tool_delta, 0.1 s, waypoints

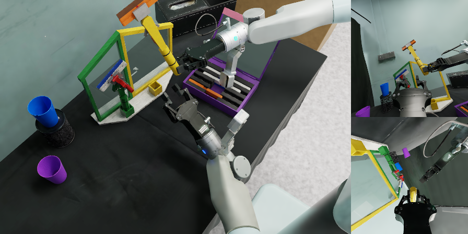R 10 616 531, -85 8 -52, 46 -39 -80, 22. L -9 630 451, -62 -48 63, 61 22 76, 38. Camera 840, 0 86 52, 100 0 0

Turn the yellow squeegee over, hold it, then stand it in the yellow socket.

R500504491504496510478 L502500502497503511501
